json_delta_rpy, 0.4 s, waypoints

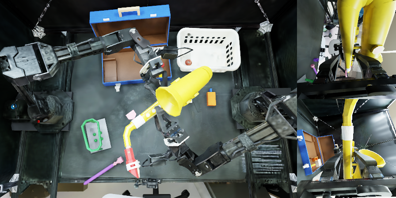R -46 -18 305, 78 59 20, -10 -20 97, 37. L -4 -38 298, -88 -46 -14, -4 -22 98, 48. Camera -136 -5 860, 22 2 -98, -1 -100 -2

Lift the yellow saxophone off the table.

{"right": {"position": {"x": 2.0, "y": 0.0, "z": 0.0}, "rotation": {"roll": 0.1, "pitch": 0.1, "yaw": -0.5}, "grip": 0.00}, "left": {"position": {"x": -10.0, "y": 0.1, "z": 4.0}, "rotation": {"roll": -0.6, "pitch": -0.2, "yaw": -1.3}, "grip": 0.81}}
